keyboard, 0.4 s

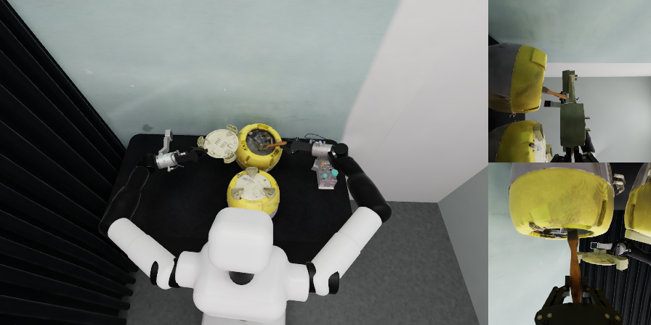R 177 1074 772, -89 27 36, -35 8 -93, 18. L -164 1058 727, 97 -5 23, -5 -100 0, 4. Camera 1346, 0 85 53, 100 0 0

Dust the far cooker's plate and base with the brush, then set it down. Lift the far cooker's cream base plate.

R> s14 q3 l2 x18 L> x4
